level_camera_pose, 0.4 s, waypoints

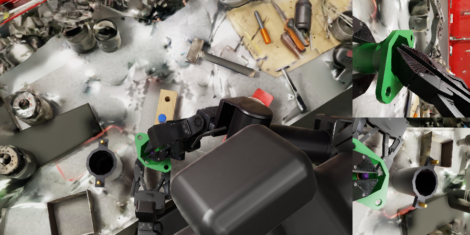R -64 1084 147, -59 79 -18, -31 -1 95, 11. L -61 1153 150, 6 26 96, 100 0 -6, 50. Camera 1203, 0 98 22, 100 0 0
R484771287441579482469499595011 L485788287506526596600500494050

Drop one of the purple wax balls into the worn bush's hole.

R484771287441579481470500595022 L484789287506526596600500494007
